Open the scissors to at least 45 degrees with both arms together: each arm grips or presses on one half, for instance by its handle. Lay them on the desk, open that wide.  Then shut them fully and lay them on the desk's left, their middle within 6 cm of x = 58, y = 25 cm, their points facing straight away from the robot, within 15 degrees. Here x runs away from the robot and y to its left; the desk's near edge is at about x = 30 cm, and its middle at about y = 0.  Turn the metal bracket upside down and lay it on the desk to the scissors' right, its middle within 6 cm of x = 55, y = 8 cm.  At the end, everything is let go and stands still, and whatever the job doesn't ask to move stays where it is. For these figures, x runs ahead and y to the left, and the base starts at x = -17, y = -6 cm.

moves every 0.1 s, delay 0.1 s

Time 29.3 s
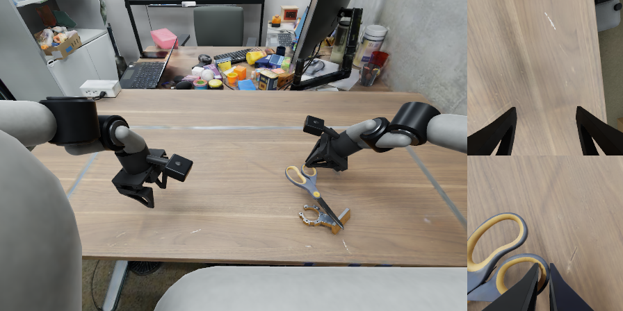C546 R544618354444581516527499596010e612541275 L456611321518598488473493404053e415515256

R471494498500493501490 L500501499499503494492
R468495499500491500490 L502500498498505491491
R458494499500489501490 L501501498497505490495
R470493501501493501490 L499500498498503494500
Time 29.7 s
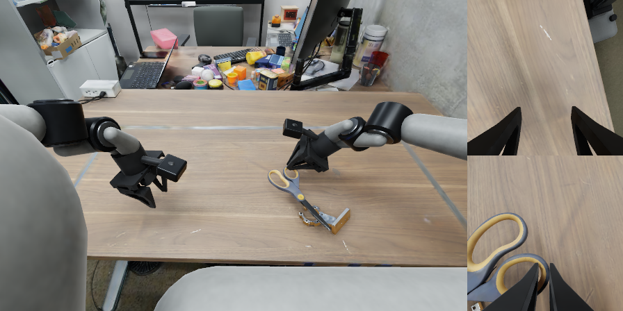C546 R531619352442581508515500599010e608545280 L457611321528595485466495406044e414516256

R474493501501494500490 L501501497498503494491
R470495501500492500491 L503500498498505492491
R459493500500489501491 L502501498497506490500
R470492500500493501491 L501501498498504494500
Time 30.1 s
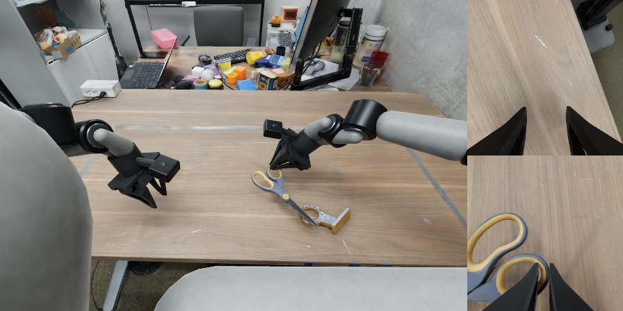C546 R520619352441581502504500600010e603548286 L457612319537591480460496408035e414518257

R473493500500493500491 L506503500498504494491
R470495501500492500491 L510504502498506491491
R460494500501490501491 L512506502497507489495
R470492499501492501491 L508505500497504494500
